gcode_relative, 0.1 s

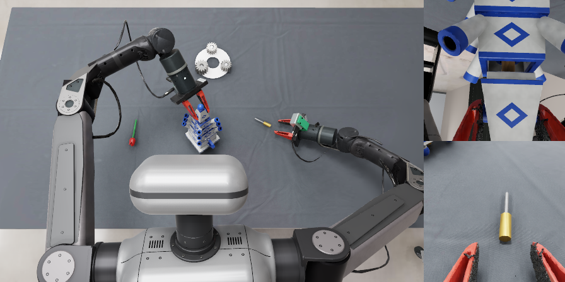R 434 -290 31, 38 82 -43, 91 -42 0, 39. L 408 -10 245, -58 -43 -69, 60 -80 0, 34. Camera 30 -19 1142, 31 -2 -95, -3 -100 1

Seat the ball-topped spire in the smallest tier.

T1 G91 G1 X0.0 Y0.0 Z0.0 A0.0 B0.0 C0.0 S38.4
T2 G91 G1 X0.2 Y-0.1 Z-1.2 A0.0 B0.0 C0.0 S0.0
